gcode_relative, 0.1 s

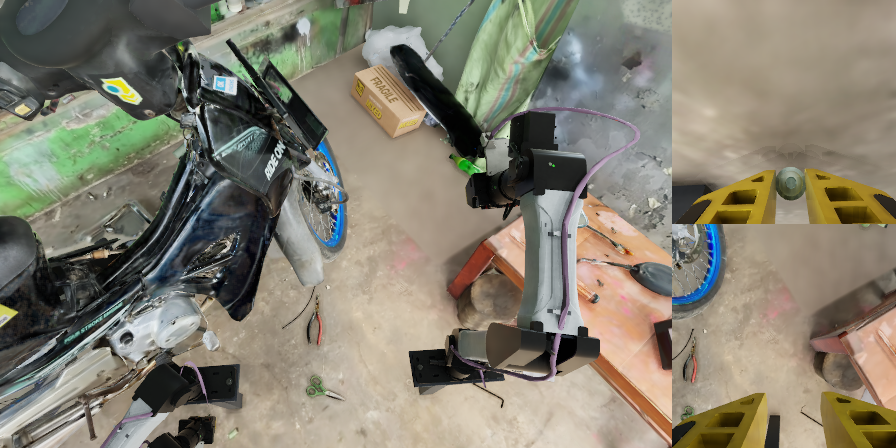R 275 -352 304, 48 -2 -88, 1 -100 3, 27. L -52 391 -367, 35 -3 -94, 6 100 -1, 15. Camera -139 -36 908, 52 -2 -85, -7 -100 -2

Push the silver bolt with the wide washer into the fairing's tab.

T1 G91 G1 X0.0 Y0.0 Z0.0 A0.0 B0.0 C0.0 S28.1
T2 G91 G1 X-4.4 Y0.4 Z8.6 A0.0 B0.0 C0.0 S0.0
